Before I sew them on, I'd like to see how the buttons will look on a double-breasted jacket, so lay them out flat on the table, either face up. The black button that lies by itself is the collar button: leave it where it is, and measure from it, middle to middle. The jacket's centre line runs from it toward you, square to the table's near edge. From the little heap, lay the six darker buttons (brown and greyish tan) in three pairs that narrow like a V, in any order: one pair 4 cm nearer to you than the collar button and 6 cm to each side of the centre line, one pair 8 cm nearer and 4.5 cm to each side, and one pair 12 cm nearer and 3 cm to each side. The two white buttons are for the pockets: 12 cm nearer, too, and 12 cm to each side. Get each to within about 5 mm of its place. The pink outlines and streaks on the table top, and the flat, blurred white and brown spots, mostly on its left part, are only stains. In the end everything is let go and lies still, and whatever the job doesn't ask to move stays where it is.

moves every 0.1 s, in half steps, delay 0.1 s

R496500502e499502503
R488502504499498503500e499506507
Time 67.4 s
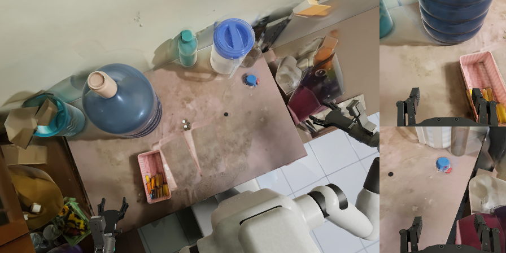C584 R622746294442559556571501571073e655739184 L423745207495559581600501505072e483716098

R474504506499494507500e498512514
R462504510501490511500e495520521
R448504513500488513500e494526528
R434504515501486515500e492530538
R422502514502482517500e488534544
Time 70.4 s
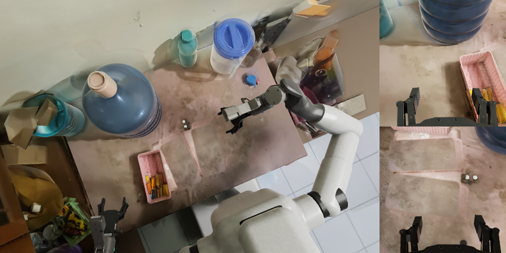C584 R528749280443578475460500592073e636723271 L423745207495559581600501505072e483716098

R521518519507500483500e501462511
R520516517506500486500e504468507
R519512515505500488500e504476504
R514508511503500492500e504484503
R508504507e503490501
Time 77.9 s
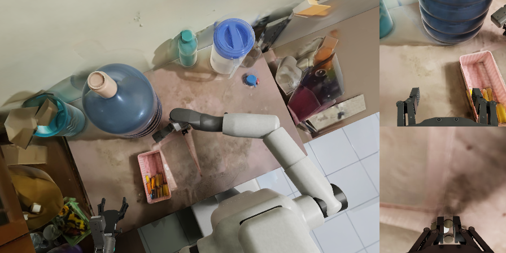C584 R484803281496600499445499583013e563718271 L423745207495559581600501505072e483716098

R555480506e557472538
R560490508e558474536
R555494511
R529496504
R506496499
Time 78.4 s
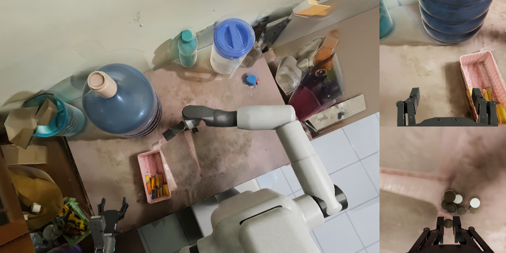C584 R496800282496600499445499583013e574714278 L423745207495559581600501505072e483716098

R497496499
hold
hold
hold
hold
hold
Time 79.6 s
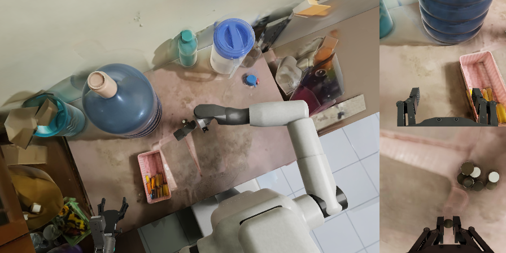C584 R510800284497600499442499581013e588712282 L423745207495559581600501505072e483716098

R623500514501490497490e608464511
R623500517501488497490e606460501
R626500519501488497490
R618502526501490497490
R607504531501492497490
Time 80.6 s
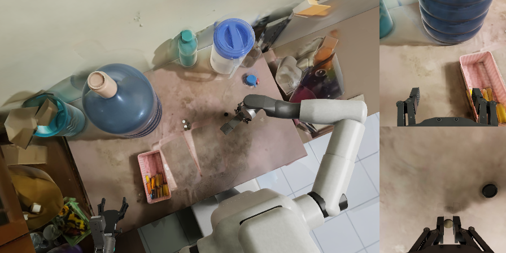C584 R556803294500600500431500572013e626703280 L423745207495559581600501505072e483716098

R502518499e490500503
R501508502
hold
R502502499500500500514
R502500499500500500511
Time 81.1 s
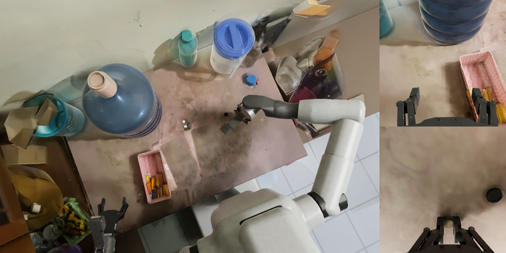C584 R556806294500600500431500572014e625703280 L423745207495559581600501505072e483716098

R500500500500500500508
hold
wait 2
R500488500
R500474500
R489454501
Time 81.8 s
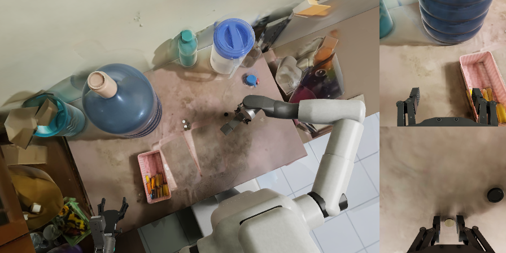C584 R556805294500600500431500572023e625703280 L423745207495559581600501505072e483716098

R479444497
R436458489500496500500
R401476480500492500500
R380486475501490502500
R377490472500490500500
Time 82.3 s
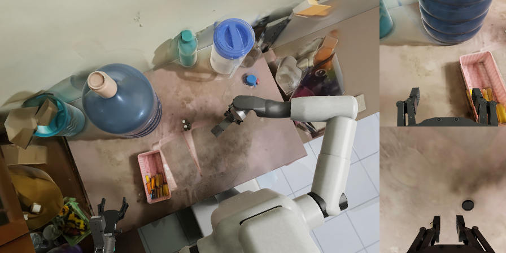C584 R542796291500600500428500570023e614700283 L423745207495559581600501505072e483716098

R374490472500490500500e377494506
R375490473500492500500e377492497
R376488480503492501500
R374488476501492502500
R384492473500492500500
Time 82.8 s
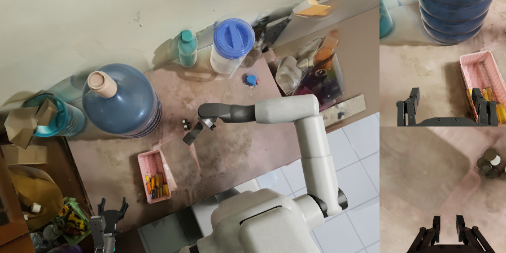C584 R510794284500600500423500563023e585700282 L423745207495559581600501505072e483716098

R393492478500494500500
R420494484500496500500
R445494489e445494471
R475498495e472490485
R491498504
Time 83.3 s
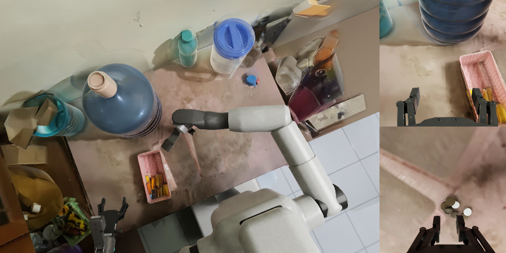C584 R490793278500600500420501560023e565702275 L423745207495559581600501505072e483716098

R500498504
hold
hold
R499518503
R499540503
R502552499
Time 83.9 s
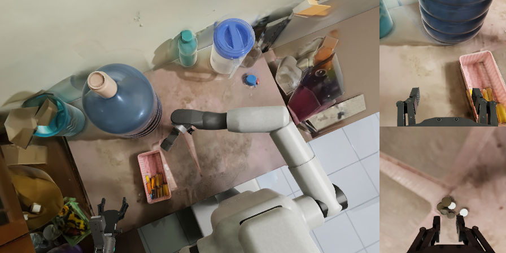C584 R489795279500600500420500560023e564702274 L423745207495559581600501505072e483716098

R501548497
R502538499
R502530499
R502520499
R499514498
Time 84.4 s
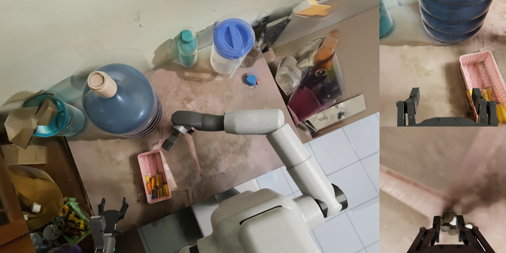C584 R489804279500600500420500560023e562708273 L423745207495559581600501505072e483716098

R500508500500498500486
R500506500500498500486
R500504500500500500491
R502504499500500500494
R502504499500500500494
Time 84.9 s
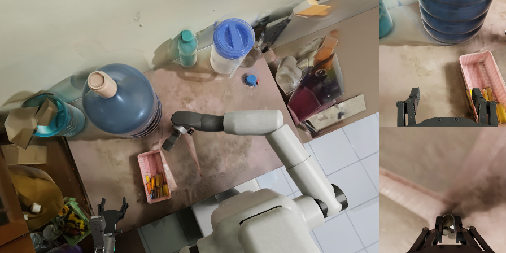C584 R489805279500600500420500559016e562709272 L423745207495559581600501505072e483716098

R502504499500500500493
R502504499
R502504499
R502504499
R502504499
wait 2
R502492499
R502482499
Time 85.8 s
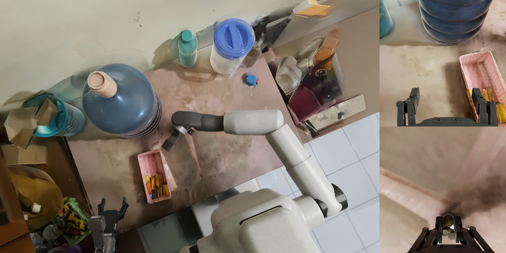C584 R489805279500600500419500559016e562708273 L423745207495559581600501505072e483716098

R504474500
R507470501
R529476504
R549482504
R552490505
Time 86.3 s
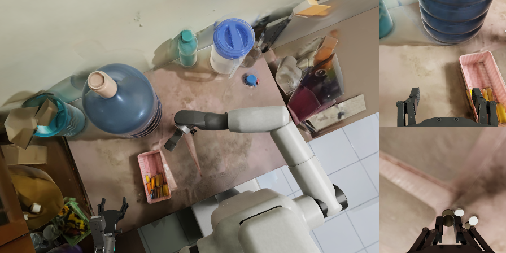C584 R493801279500600500420500559016e566705275 L423745207495559581600501505072e483716098

R545494500
R524498499
R507498501
hold
hold
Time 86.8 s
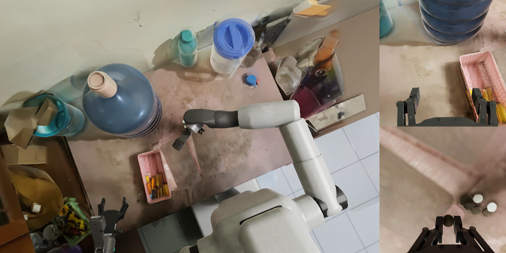C584 R501800280500600500419500559016e575703279 L423745207495559581600501505072e483716098

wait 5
R532500502500498500490
R564500503500494500490
R602502507500492500490
R622502506500488500490
R635504506499488498490
R634502504499488498490
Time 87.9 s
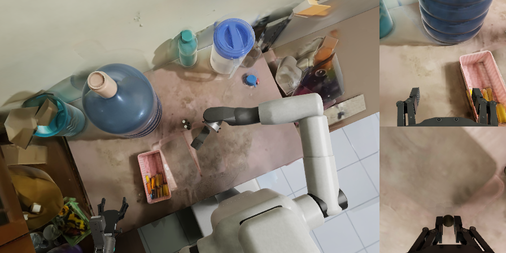C584 R522800282500600501416500554016e593699283 L423745207495559581600501505072e483716098

R631502503500488500490
R630502504498488501490
R608504502497490499490
R584506503500492500490
R547516499
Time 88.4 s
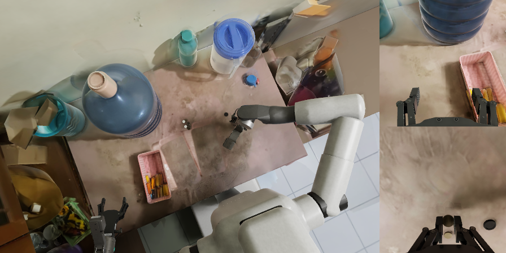C584 R553801284500600500411500545016e620694282 L423745207495559581600501505072e483716098

R521528498
R505526497
R504520498
R501508497
R501504497
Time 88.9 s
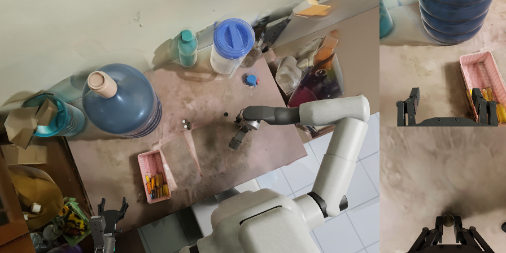C584 R557805284500600500410500544016e624695281 L423745207495559581600501505072e483716098

R499502498500500500514
R499500498500500500510
R499500498499500498508
hold
Re506510499
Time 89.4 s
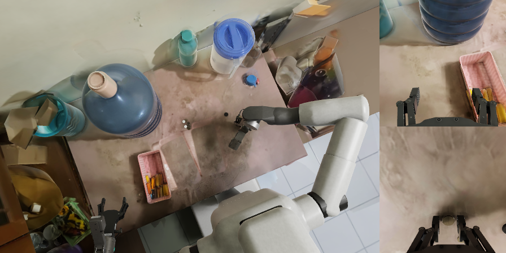C584 R557805283500600500410500544025e623695281 L423745207495559581600501505072e483716098

Re508510498
R500488500
R501476502
R492458502
R484446499
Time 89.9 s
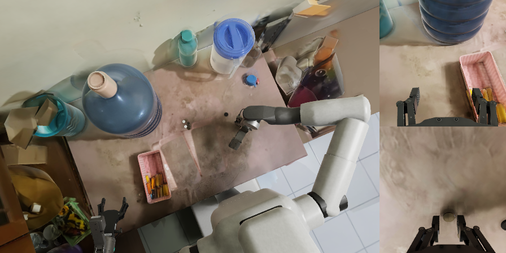C584 R557802283501600500410501545025e623695281 L423745207495559581600501505072e483716098

R443460502501496502494
R409480501501492502494
R386490499501490502500
R380492498500490500500
R376492498500490500500
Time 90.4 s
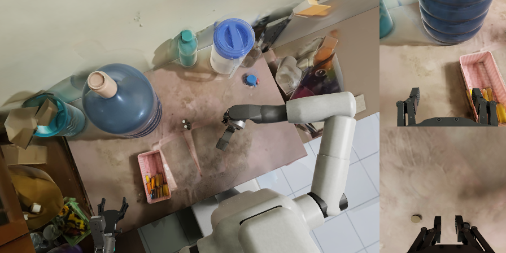C584 R538795283500600500408500540020e609693283 L423745207495559581600501505072e483716098

R376494498500490500500
R376494498500490500500
R376494498500492500500e381506477
R385494498500492500500e391506470
R398494502503492501500
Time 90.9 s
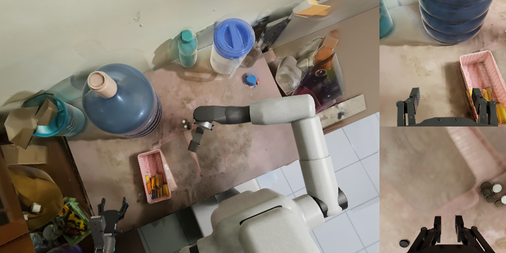C584 R507794282500600500405500532020e581696281 L423745207495559581600501505072e483716098

R426496499
R447498497498498501500
R475500499
R494500496
R503500496
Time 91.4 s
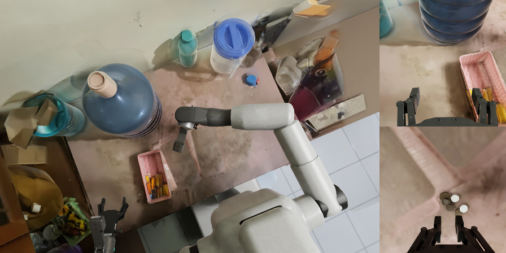C584 R492793282499600501404499529020e567698276 L423745207495559581600501505072e483716098

R503500496
hold
hold
hold
hold
hold
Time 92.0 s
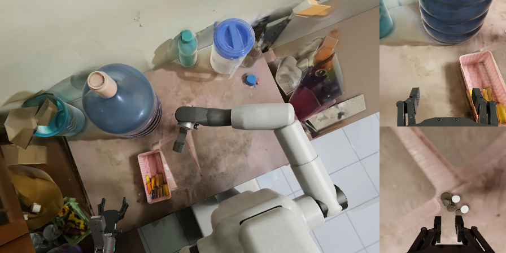C584 R493793282500600500404500529020e567699276 L423745207495559581600501505072e483716098

hold
R499522498
R499542498
R500548500
R501542502
R498534501
R500526500
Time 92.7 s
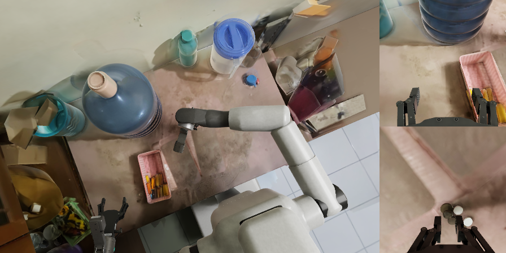C584 R493802282500600500404500529020e565703275 L423745207495559581600501505072e483716098

R498518501
R499514503
R498510501500500500488
R501506502500500500488
R499502503502500499493
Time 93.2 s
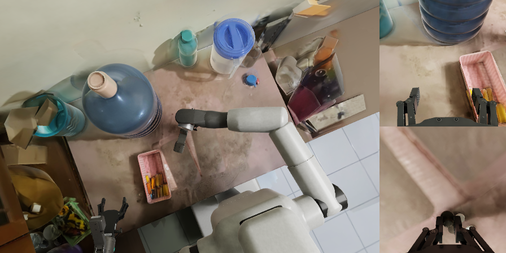C584 R493805281500600500404500529015e564706274 L423745207495559581600501505072e483716098

R499502503502500499494
R501502502500500500494
R501502502500500500494
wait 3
R501490502
R501480502
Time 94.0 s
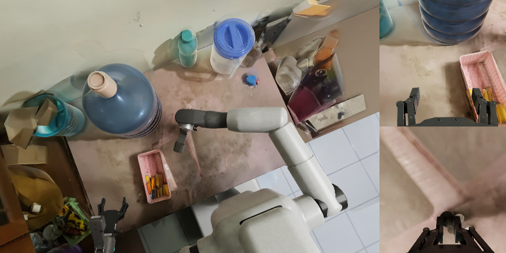C584 R493805282500600500404500528014e565706274 L423745207495559581600501505072e483716098

R504472500
R505470497
R527476495
R546482493
R548488494
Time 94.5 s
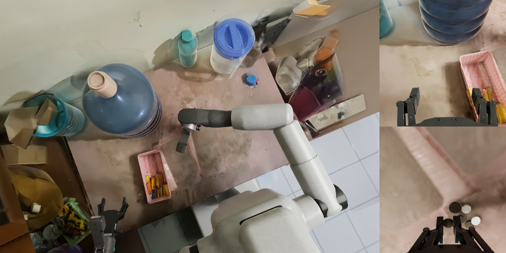C584 R497801281501600500404501529014e568702277 L423745207495559581600501505072e483716098

R543494492
R525496496
R508496498
R496496502
R496496502
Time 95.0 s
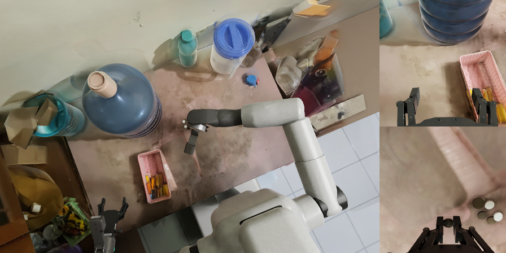C584 R504800280501600500404501528014e577699280 L423745207495559581600501505072e483716098

R496496502
R496496502
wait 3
R531500495500492500490
R563502491500484500490
R604504484499474498490
R623504478499470498490
R636504477499468498490
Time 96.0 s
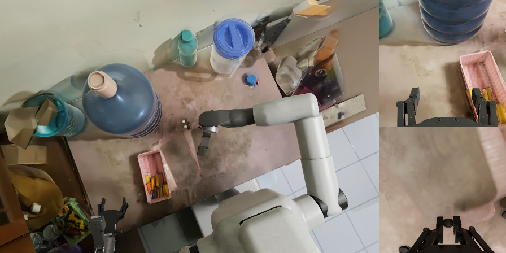C584 R518800279500600501401500515014e588695283 L423745207495559581600501505072e483716098

R637502474499466498490
R634502473499468498490
R630502473497470499490
R604506479497476499490
R580510485499482498490e580514482
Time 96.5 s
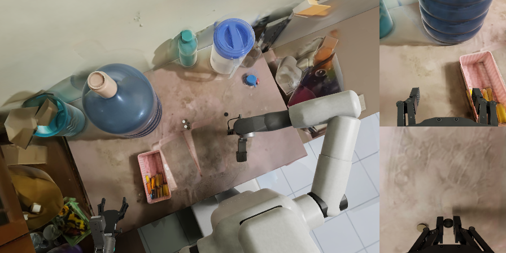C584 R550800274500600501401500487014e613689282 L423745207495559581600501505072e483716098

R544520489499490498490e551534490
R518532487
R505526493
R503518496
R504510498e511520499
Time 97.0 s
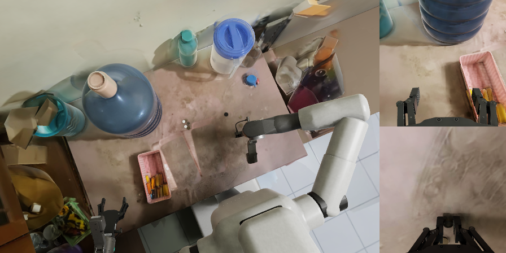C584 R558805272500600501402500480014e622693281 L423745207495559581600501505072e483716098

R504506498e513518498
R503502496498502501514
R503500496500500500512
R503500496500500500509
hold
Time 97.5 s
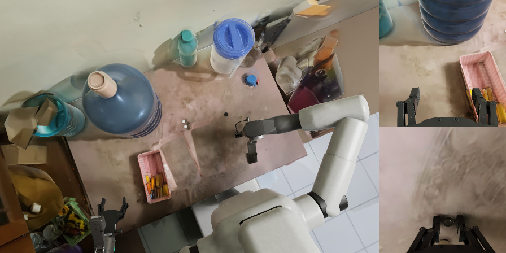C584 R558806272500600501402500481024e624695281 L423745207495559581600501505072e483716098

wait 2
R502488499
R500476500
R488458504
R481446503500496500500
R442458509501486502500
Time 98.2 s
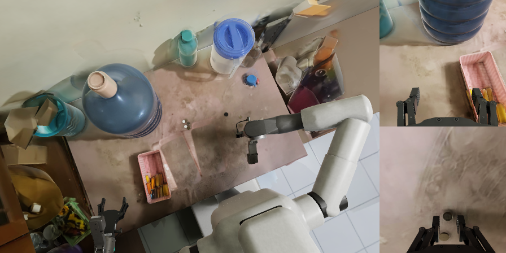C584 R558800272501600500402501481024e623693281 L423745207495559581600501505072e483716098

R406476514501480502500
R384486518501476502500
R377490517500474500500
R373490519500474500500
R373490519501476502500
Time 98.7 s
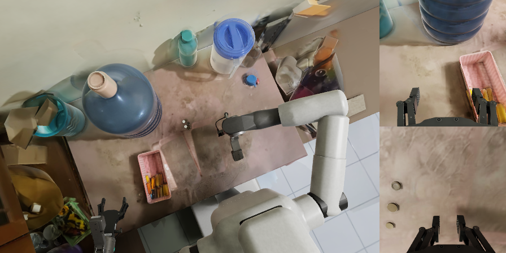C584 R533795275501600500408500462024e602692283 L423745207495559581600501505072e483716098

R373490519503476501500
R374490516500476500500e383504476
R383490516500478500500e394506471
R395492519503480501500
R424494514501486502500
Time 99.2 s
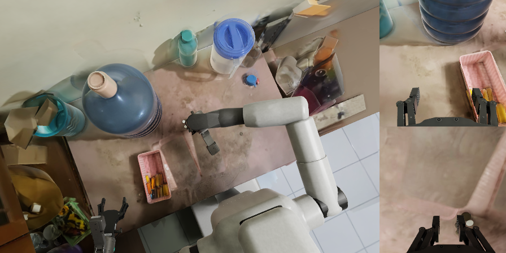C584 R502793278501600500418501442024e575694279 L423745207495559581600501505072e483716098

R445496510501492502500
R472498507
R489498501
R500500500
R499500498
